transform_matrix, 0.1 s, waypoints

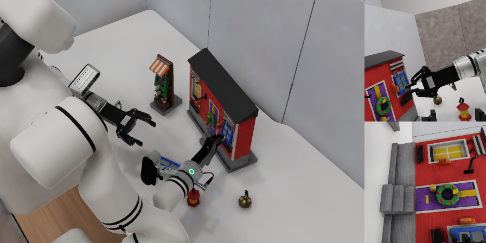R 418 -98 124, 94 32 -13, 15 -3 99, 12. L 274 38 127, 39 -91 -15, -91 -36 -22, 62. Camera -104 -627 989, 41 54 -73, 80 -60 0
right matrix: -0.314 0.149 0.938 0.418 0.946 -0.032 0.322 -0.098 0.078 0.988 -0.131 0.124; gripper: 0.012
left matrix: -0.152 -0.907 0.394 0.274 -0.220 -0.357 -0.908 0.038 0.964 -0.224 -0.146 0.127; gripper: 0.062

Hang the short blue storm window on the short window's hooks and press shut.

right matrix: -0.317 0.140 0.938 0.419 0.946 -0.021 0.323 -0.099 0.065 0.990 -0.126 0.123; gripper: 0.009
left matrix: -0.151 -0.905 0.398 0.274 -0.231 -0.359 -0.904 0.038 0.961 -0.229 -0.155 0.127
